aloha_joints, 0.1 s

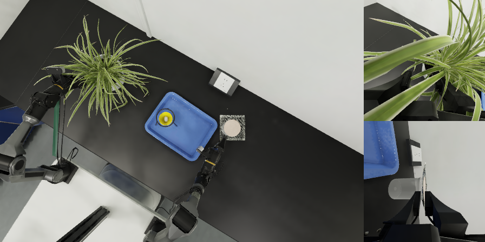R joints -7 133 -68 -13 -54 -83, 575 -327 108, 99 8 -7, 7 1 100, 2. L joints 16 101 -72 -4 22 -10, 461 420 175, 70 17 -70, 42 -89 20, 44. Camera 441 -170 1126, 10 6 -99, 52 -85 0
[0.279, 1.756, -1.248, -0.074, 0.387, -0.181, 0.45, -0.120, 2.314, -1.182, -0.227, -0.939, -1.452, 0.02]

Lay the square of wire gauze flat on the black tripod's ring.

[0.279, 1.756, -1.248, -0.074, 0.387, -0.182, 0.46, -0.093, 2.228, -1.140, -0.229, -0.890, -1.437, 0.00]
